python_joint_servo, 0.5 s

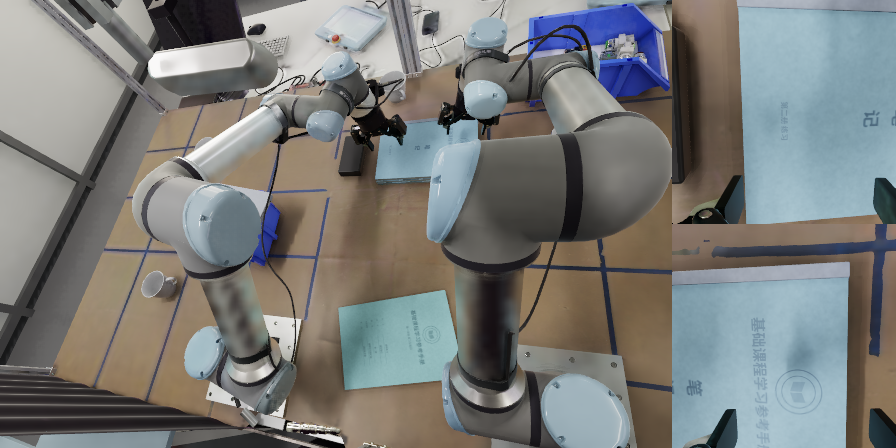R joints 91 -59 87 -119 -81 2, 664 -188 92, 0 16 -99, -1 -99 -16, 88. L joints -105 -123 -82 -62 82 -16, 631 26 105, 0 -15 -99, 1 -99 15, 87. Camera 4 -215 927, 39 37 -84, 15 -93 -34
right.servo_j([1.588, -1.032, 1.521, -2.076, -1.412, 0.032])
right.gripper.move(0.088)
left.servo_j([-1.832, -2.152, -1.435, -1.086, 1.425, -0.274])
left.gripper.move(0.087)

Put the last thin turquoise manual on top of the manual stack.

right.servo_j([1.588, -1.031, 1.521, -2.076, -1.412, 0.032])
left.servo_j([-1.994, -1.765, -1.856, -1.014, 1.445, -0.515])
